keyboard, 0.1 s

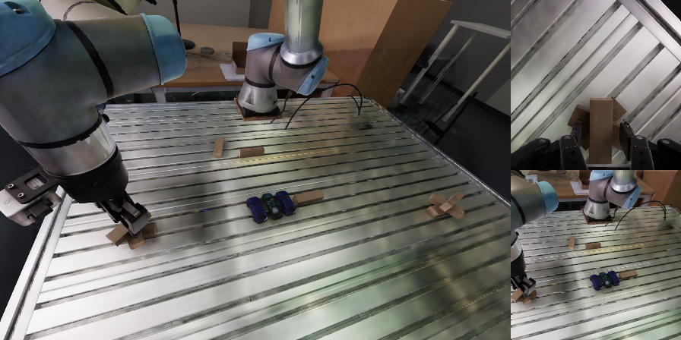R -195 365 189, 0 100 0, -86 0 50, 44. Camera 415, 9 72 69, 99 -12 0

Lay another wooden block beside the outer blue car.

-
